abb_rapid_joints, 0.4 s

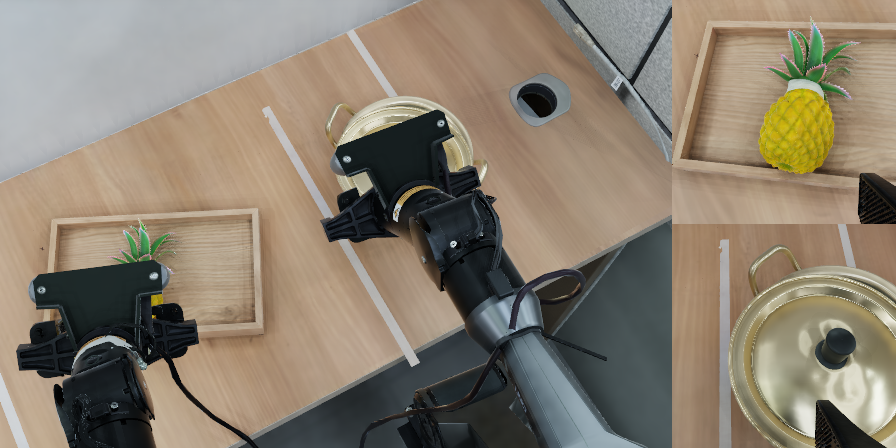R joints -6 52 -32 -2 39 1, 237 -174 168, 63 -5 -77, -6 -100 2, 68. L joints -5 51 -29 0 37 13, 229 140 146, 59 -3 -81, -24 -96 -14, 92. Camera -113 48 979, 37 -18 -91, -43 -90 0
T_ROB_R: MoveAbsJ [-5.6,51.7,-32.4,-2.0,38.7,1.0], vmax, fine, tool0;
T_ROB_R: g_MoveTo 67.8;
T_ROB_L: MoveAbsJ [-5.5,51.0,-29.0,0.3,36.7,13.0], vmax, fine, tool0;
T_ROB_L: g_MoveTo 92.4;

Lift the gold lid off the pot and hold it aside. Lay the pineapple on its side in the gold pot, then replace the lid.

T_ROB_R: MoveAbsJ [-11.6,70.3,-50.5,-1.1,55.6,0.8], vmax, fine, tool0;
T_ROB_R: g_MoveTo 55.1;
T_ROB_L: MoveAbsJ [-9.1,72.1,-47.3,0.5,54.0,15.3], vmax, fine, tool0;
